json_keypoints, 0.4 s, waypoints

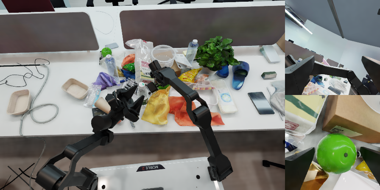R 542 -118 60, 50 -16 -85, 32 -88 36, 84. L 291 43 335, 45 -74 49, -88 -27 39, 85. Camera -80 45 876, 55 -3 -83, -8 -100 -2
{"right": {"points": [482.2, -98.7, 162.2, 525.5, -72.9, 41.5, 559.1, -163.8, 78.9]}, "left": {"points": [236.8, 132.7, 276.0, 244.5, 29.0, 355.9, 337.1, 57.6, 314.5]}}

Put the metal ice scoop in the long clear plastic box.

{"right": {"points": [425.7, -120.0, 275.0, 478.0, -78.4, 162.6, 502.5, -176.6, 185.6]}, "left": {"points": [254.9, 209.0, 331.8, 274.5, 116.4, 422.7, 362.8, 167.3, 393.6]}}
